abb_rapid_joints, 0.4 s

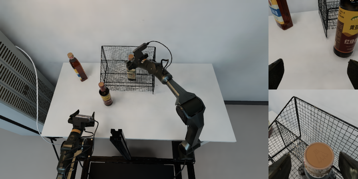R joints 30 105 -90 31 18 -37, 469 19 262, 66 59 -48, 67 -74 2, 64. L joints -4 1 2 -6 24 8, 173 280 129, 91 -7 -40, -11 -99 -9, 86. Camera -139 -31 982, 48 3 -87, 2 -100 -2
T_ROB_R: MoveAbsJ [30.0,105.4,-89.7,30.6,18.3,-37.4], vmax, fine, tool0;
T_ROB_R: g_MoveTo 64.5;
T_ROB_L: MoveAbsJ [-4.1,1.1,1.6,-6.1,23.6,8.2], vmax, fine, tool0;
T_ROB_L: g_MoveTo 85.6;

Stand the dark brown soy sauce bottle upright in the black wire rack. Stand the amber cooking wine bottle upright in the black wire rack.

T_ROB_R: MoveAbsJ [32.1,96.0,-81.7,18.4,20.2,-22.7], vmax, fine, tool0;
T_ROB_R: g_MoveTo 64.7;
T_ROB_L: MoveAbsJ [-1.5,20.3,-13.4,-6.3,24.9,9.9], vmax, fine, tool0;
T_ROB_L: g_MoveTo 64.7;
